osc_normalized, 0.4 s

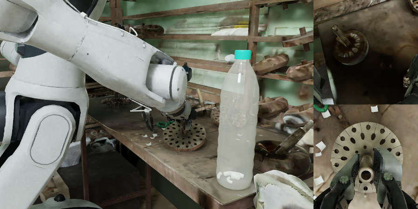R 248 -317 79, 63 54 -56, 64 -77 -1, 17. L 356 347 208, 78 -22 -58, -27 -96 0, 120. Camera -205 -962 313, 48 85 -23, 87 -49 0

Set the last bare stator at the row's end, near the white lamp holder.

[0.059, -0.014, 0.213, 0.002, -0.002, 0.002, 1.00, 0.000, 0.000, 0.000, 0.000, 0.000, 0.000, -1.00]
